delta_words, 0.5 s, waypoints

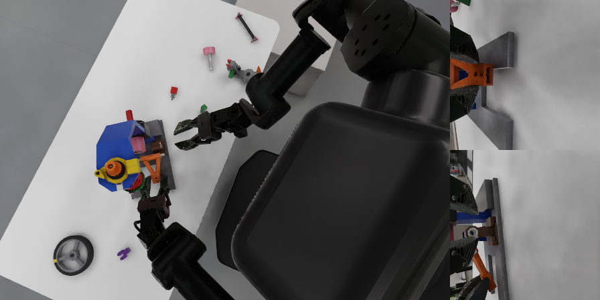R -162 898 199, -82 55 -14, 12 -7 -99, 32. L -230 920 78, -16 65 74, -97 1 -22, 30. Camera 958, 0 98 18, 100 0 0

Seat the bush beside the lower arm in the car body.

R left 17 down 5 near 13 tipaway 3 ccw 6 tipleft 5 open 1 L right 0 tipaway 0 close 30
